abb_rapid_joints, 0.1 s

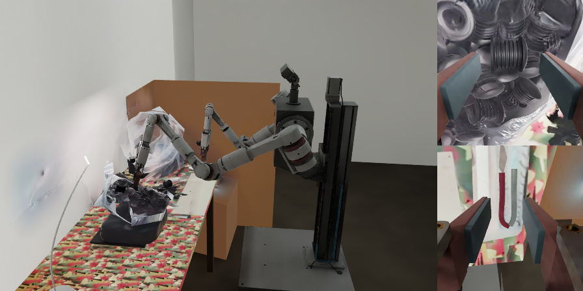R joints 139 -79 -97 -95 12 136 12, 544 -337 68, 13 -8 -99, -10 -99 7, 29. L joints -149 -98 125 -65 -13 108 -55, 780 222 172, 28 10 -95, 36 -93 0, 55. Torso joints 430. Base. Head 0 46. Camera 192 1812 955, 11 -93 -34, -99 -12 0
T_ROB_R: MoveAbsJ [139.1,-79.4,-97.4,-95.1,11.6,135.5,11.9], vmax, fine, tool0;
T_ROB_R: g_MoveTo 29.3;
T_ROB_L: MoveAbsJ [-149.2,-98.3,124.7,-65.2,-12.9,108.1,-54.8], vmax, fine, tool0;
T_ROB_L: g_MoveTo 55.0;
Set_torso [430.0];
Set_base [0.0,0.0,0.0];
Set_head [0.0,45.7];

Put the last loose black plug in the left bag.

T_ROB_R: MoveAbsJ [137.7,-79.3,-94.4,-103.9,13.4,138.1,12.9], vmax, fine, tool0;
T_ROB_R: g_MoveTo 28.6;
T_ROB_L: MoveAbsJ [-147.1,-100.0,127.0,-70.4,-13.2,109.8,-53.4], vmax, fine, tool0;
T_ROB_L: g_MoveTo 62.0;
Set_base [0.0,0.0,0.1];
